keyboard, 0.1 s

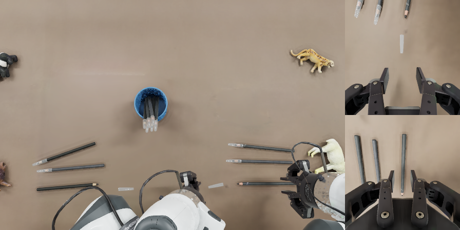R 306 813 -86, -18 98 -1, 3 0 -100, 31. L 76 812 -108, 28 96 7, 22 0 -98, 50. Camera 883, 1 99 12, 100 -1 0

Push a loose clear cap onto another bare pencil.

R> f6 L> f6
